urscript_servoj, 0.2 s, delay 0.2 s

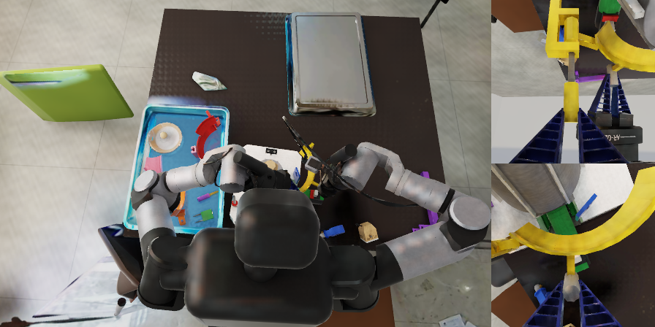R joints -76 -89 70 -129 -92 64 -92, 310 -214 213, 12 24 -96, 88 -48 -1, 18. L joints -57 33 -41 -124 76 73 -80, 243 -127 287, -8 -70 -71, 99 -10 -1, 17. Camera -47 22 1341, 35 2 -94, 4 -100 -1
servoj([-1.3253, -1.5540, 1.2272, -2.2438, -1.6090, 1.1114, -1.6036]) # right
rq_move(211) # right
servoj([-0.9979, 0.5795, -0.7072, -2.1623, 1.3271, 1.2723, -1.4034]) # left
rq_move(214) # left

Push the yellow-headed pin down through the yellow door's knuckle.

rq_move(255) # right
servoj([-0.9729, 0.5815, -0.7266, -2.1561, 1.3047, 1.2558, -1.3815]) # left
rq_move(255) # left
